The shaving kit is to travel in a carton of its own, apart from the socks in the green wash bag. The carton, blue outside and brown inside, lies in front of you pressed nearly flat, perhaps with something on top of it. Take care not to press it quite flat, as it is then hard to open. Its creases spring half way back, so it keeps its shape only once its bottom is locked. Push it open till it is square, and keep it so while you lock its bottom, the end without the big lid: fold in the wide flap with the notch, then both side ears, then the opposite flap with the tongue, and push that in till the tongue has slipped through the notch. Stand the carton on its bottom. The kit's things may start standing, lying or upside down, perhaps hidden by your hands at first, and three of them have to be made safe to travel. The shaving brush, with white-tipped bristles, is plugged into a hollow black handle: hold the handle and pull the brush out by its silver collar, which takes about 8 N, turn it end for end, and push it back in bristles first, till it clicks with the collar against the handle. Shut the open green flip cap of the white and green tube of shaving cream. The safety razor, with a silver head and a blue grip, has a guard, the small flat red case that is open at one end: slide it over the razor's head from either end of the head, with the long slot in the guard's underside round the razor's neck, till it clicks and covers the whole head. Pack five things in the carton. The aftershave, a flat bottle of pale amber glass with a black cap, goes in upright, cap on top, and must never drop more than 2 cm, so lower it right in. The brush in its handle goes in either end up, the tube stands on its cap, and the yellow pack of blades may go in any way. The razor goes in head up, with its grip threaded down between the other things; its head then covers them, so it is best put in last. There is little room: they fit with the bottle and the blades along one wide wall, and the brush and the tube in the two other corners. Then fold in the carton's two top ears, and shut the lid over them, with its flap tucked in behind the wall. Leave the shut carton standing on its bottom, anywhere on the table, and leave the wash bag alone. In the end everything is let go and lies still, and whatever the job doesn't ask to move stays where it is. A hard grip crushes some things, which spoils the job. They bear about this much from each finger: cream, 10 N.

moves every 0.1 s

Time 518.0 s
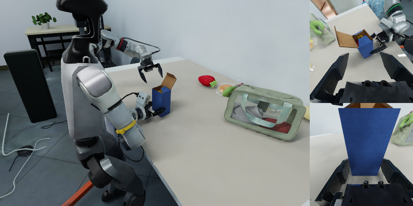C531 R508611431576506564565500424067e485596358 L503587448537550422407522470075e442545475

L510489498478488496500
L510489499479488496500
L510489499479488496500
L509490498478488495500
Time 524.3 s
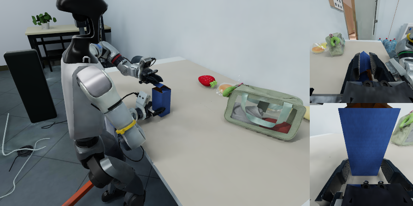C531 R508611431576506564565500424067e485596358 L509581429565500424424505435022e440558476

L500506501508500492500
L501506502508499492500
L502506503508499492500
L502505503507498492500
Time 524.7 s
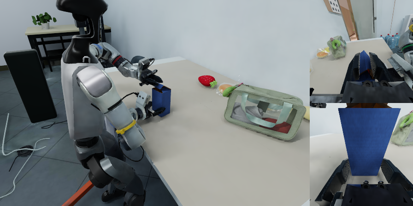C531 R508611431576506564565500424067e485596358 L509582429564500423424518437022e441559476

L502505503507498492500
L502504503507498492500
L502503503505499495500
L501502503503499498500
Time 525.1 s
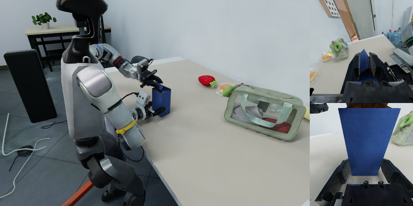C531 R508611431576506564565500424067e485596358 L509583429564500423426529439022e441560476

L501503503502498499500
L501505502502498498500
L501506503502498497500
L501508502503499497500
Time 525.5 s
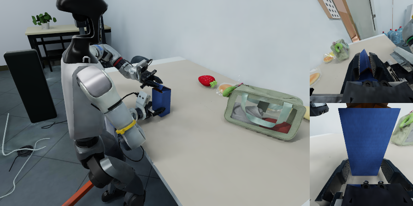C531 R508611431576506564565500424067e485596358 L509584429564499423428534440022e442561476

L500509502499499503500
L500509502495498508500
L499507501492498512500
L499507501492498513500
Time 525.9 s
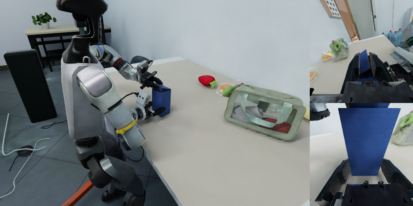C531 R508611431576506564565500424067e485596358 L509585429565499424427527437022e442562476

L497506500492499512500
L497506500493499512500
L496507499492500513500
L495508498491500513500
